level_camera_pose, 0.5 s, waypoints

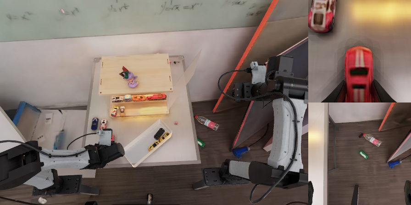R 371 635 387, -2 88 48, 100 0 4, 98. L -217 935 269, 0 77 64, 100 -3 4, 27. Camera 956, 1 88 47, 100 -1 0
R593659347498588548600500504098 L446734317500577564600497504027

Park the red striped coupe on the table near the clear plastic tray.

L445734318499576565600497505017
